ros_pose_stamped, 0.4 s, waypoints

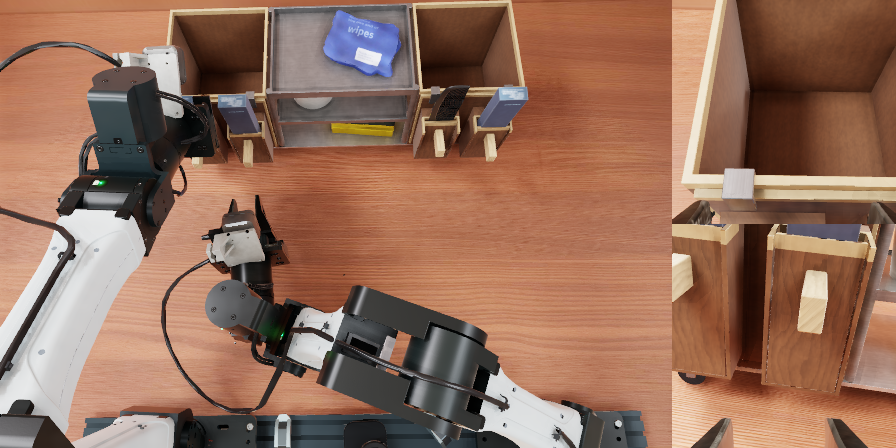R 325 167 95, 99 12 -7, 12 -99 8, 33. L 428 230 207, 81 -1 -58, 0 -100 2, 53. Camera 65 27 783, 32 1 -95, -1 -100 -2
right_pose: {position: {x: 0.3252, y: 0.1667, z: 0.0950}, orientation: {x: -0.730, y: -0.072, z: -0.680, w: 0.013}}
right_gripper: {position: 0.0332}
left_pose: {position: {x: 0.4279, y: 0.2301, z: 0.2070}, orientation: {x: 0.889, y: 0.005, z: 0.457, w: 0.010}}
left_gripper: {position: 0.0530}

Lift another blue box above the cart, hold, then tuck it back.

right_pose: {position: {x: 0.3330, y: 0.1641, z: 0.1281}, orientation: {x: -0.718, y: -0.050, z: -0.694, w: 0.031}}
right_gripper: {position: 0.0339}
left_pose: {position: {x: 0.3926, y: 0.2238, z: 0.2265}, orientation: {x: 0.895, y: 0.007, z: 0.446, w: 0.013}}
left_gripper: {position: 0.0533}
